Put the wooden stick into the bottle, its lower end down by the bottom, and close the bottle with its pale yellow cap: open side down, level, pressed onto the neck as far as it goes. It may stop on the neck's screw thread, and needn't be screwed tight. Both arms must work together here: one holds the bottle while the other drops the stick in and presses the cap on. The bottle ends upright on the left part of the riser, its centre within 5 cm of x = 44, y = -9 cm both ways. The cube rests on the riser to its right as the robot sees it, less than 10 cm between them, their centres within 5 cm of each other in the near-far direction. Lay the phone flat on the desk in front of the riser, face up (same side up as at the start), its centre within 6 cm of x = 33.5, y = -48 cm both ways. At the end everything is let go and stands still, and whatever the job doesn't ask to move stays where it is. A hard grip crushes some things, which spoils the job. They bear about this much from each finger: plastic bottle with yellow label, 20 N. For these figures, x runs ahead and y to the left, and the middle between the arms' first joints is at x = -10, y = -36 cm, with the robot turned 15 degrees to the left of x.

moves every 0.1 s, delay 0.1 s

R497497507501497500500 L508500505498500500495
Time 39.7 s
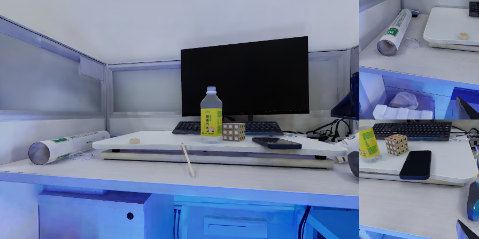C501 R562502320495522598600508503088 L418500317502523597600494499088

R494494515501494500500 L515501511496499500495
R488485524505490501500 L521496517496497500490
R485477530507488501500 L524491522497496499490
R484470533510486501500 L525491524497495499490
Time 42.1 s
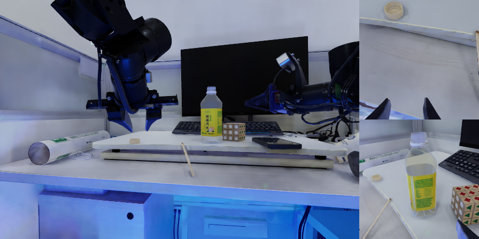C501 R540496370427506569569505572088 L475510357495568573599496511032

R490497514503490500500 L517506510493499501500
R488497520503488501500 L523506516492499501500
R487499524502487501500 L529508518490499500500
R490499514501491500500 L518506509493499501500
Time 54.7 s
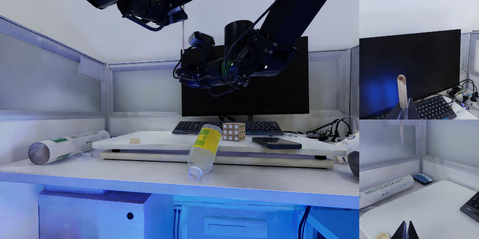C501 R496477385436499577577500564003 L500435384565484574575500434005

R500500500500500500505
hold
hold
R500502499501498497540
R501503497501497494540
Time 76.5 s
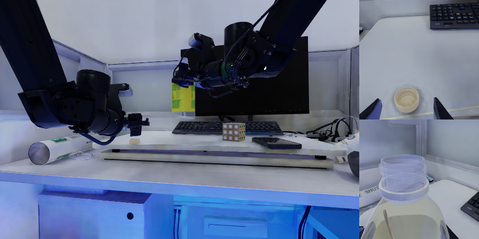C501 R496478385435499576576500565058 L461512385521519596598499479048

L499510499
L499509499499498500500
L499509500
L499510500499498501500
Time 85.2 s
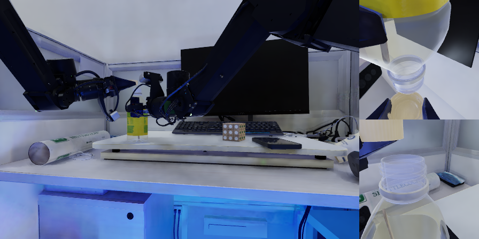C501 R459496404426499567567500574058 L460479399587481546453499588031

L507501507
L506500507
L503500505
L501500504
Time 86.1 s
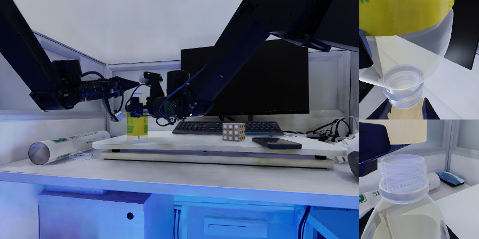C501 R459496404426499567567500574058 L462479401586481547453500588031

hold
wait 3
L500501500
L501502500
L501503500
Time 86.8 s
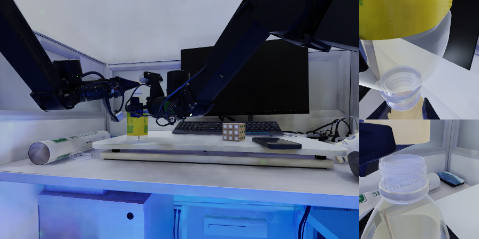C501 R459496404426499567567500574058 L462479401586481547452500588031

L501503500
hold
hold
hold
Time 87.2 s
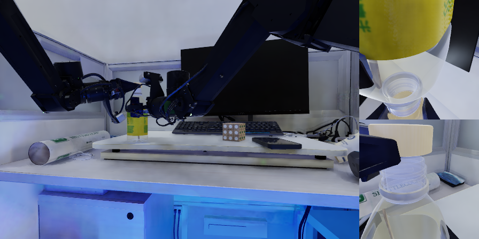C501 R459496404426499567567500574058 L462480401586481547452501588031

hold
hold
hold
hold
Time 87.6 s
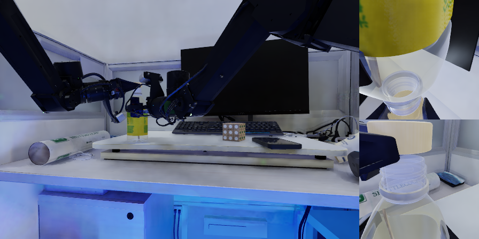C501 R459496404426499567567500574058 L462480401586481547452500588031

L500501500
L500502500
L501505500
L501507500
L501509500
L500508500
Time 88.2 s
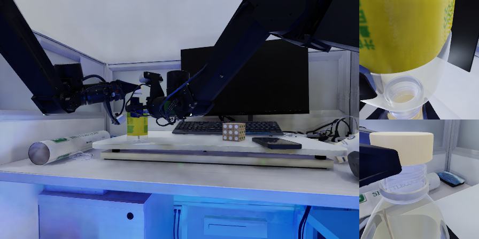C501 R459496404426499567567500574058 L463482401586481547452500588031

L500507499
L500506499
L500503499
L500503499
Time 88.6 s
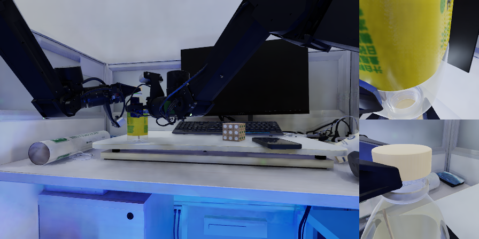C501 R459496404426499567567500574058 L463483401586480548451500587031

L501503499
L501503499
L500503499
L500503499
L501503499
L501503499
L501502500
L500502500
L500502500
L500502500
L500502500
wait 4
R500500500500500501531 L501502500499500499517
R500500500500500501531 L501502500499500499517
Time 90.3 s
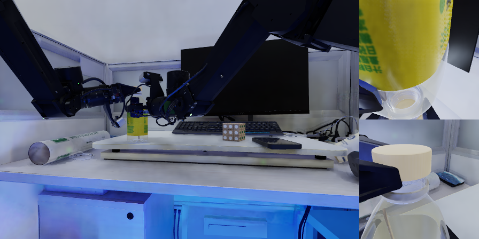C501 R459497404426499567567500574063 L462483401586480547452500587031

R500499500501500501519 L500501500500500500514
R500497500 L499492501503498499500
R500496500 L499489501504498499500
R500497500 L499490501503498499500
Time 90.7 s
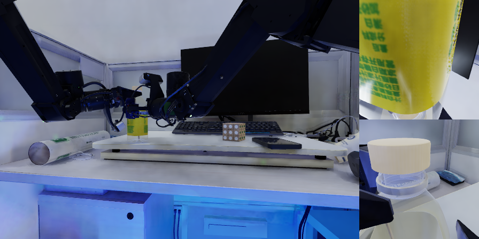C501 R459497404426499567567500574087 L463487401587482547453502588046

L499492500
R506499494 L495493498
R512499489 L492496496
R523493485500500499500 L487498493
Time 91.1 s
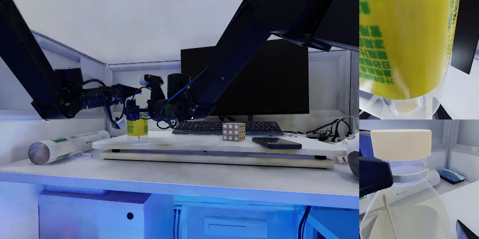C501 R461500402426501567567501574087 L463484401586481547452501588046

R530484482 L482498491
R527484484502499500500 L484497491
R529489491500499498500 L485495490
R532493496498498496500 L483493488
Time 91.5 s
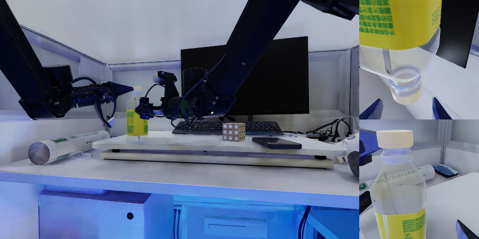C501 R471498397427502568568501573087 L456483398585480548451501587046

R532493498497498495500 L483492488
R535495501496498494500 L482492489
R535497501496498493500 L483493489
R534498501495498493500 L484493488
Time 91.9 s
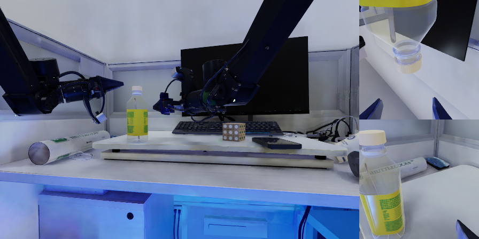C501 R485496397427510567567500574087 L450480394585480548451500587046

R535499501495498493500 L487494491
R536499501495497493500 L491496493
R535499501495497493500 L493498495
R535500501494497492500 L496500497
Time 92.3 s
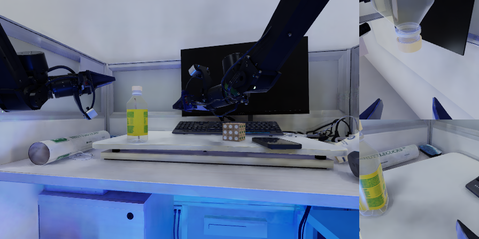C501 R500496399427520565567500574087 L445477391585480548451500587046

R535500501494497492500 L498501498
R533500500494497492500 L500502498
R533503499494497492500 L500502498
R535505500493497491500
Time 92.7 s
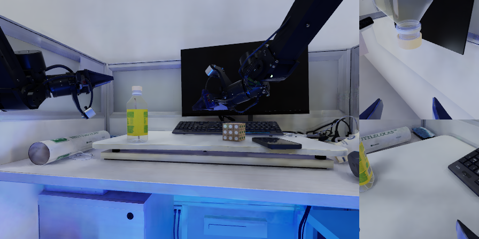C501 R514498401429532563566499575087 L445476391585480548451500587046

R534506499493497491500
R534508499493497491500
R534512499492497491500
R533513498491497492500
